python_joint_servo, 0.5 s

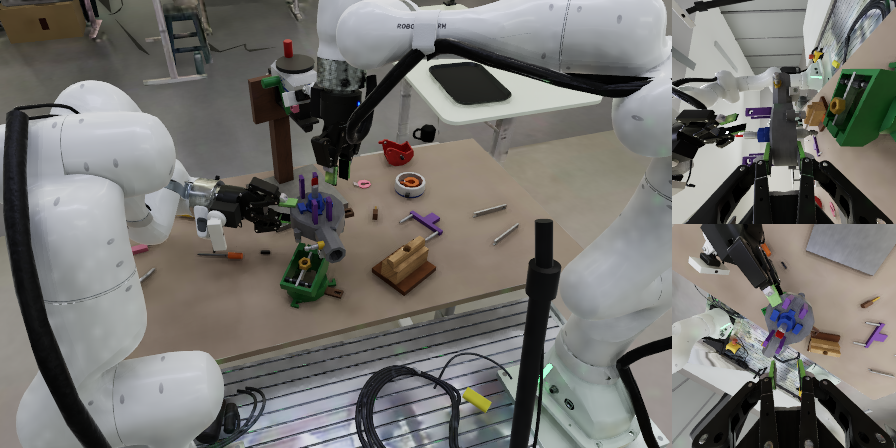R joints 2 0 42 -100 12 95 10, 335 15 283, -21 11 -97, 55 -81 -21, 36. L joints -4 17 -3 -124 -72 77 -126, 388 97 169, -48 -88 -1, 0 1 -100, 41. Camera -397 231 834, 72 -21 -66, -28 -96 0
right.servo_j([0.036, 0.008, 0.736, -1.743, 0.217, 1.663, 0.169])
right.gripper.move(0.036)
left.servo_j([-0.074, 0.303, -0.051, -2.172, -1.256, 1.340, -2.204])
left.gripper.move(0.041)

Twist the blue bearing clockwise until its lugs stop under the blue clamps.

right.servo_j([0.114, 0.117, 0.785, -1.646, -0.020, 1.696, 0.173])
right.gripper.move(0.037)
left.gripper.move(0.001)
